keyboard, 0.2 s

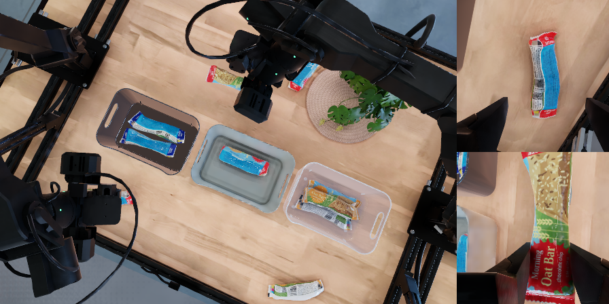R 42 582 195, -41 91 -6, 33 20 92, 26. L -266 592 -39, -2 100 4, -5 4 -100, 62. Camera 697, 0 99 10, 100 0 0

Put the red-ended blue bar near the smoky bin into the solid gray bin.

R> x26 L> a2 f1 s2
